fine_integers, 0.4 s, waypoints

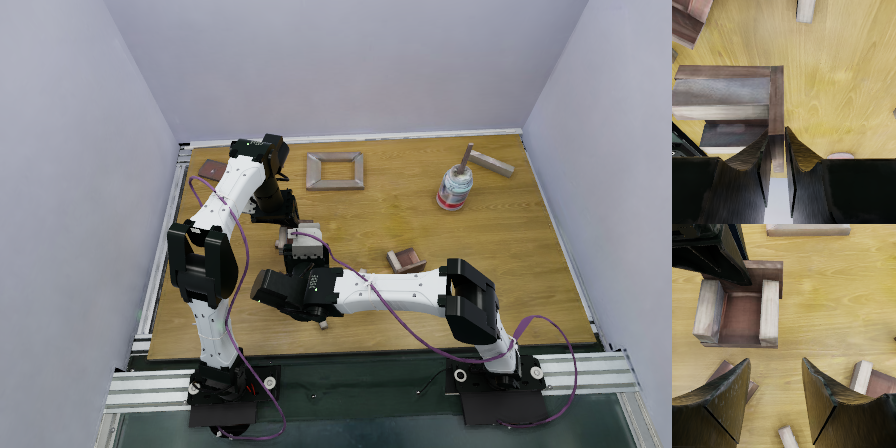R 244 115 177, 94 -1 -35, -1 -100 -2, 41. L 345 154 157, -4 -7 -100, 100 -4 -4, 9. Camera -171 49 970, 53 0 -85, -4 -100 -2
24412,11490,17708,-25784,320,-17844,4069,34479,15449,15667,22495,21571,-1299,903

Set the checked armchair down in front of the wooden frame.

24275,10989,18045,-25792,282,-18448,3990,34448,15663,16618,22052,21485,-1273,392
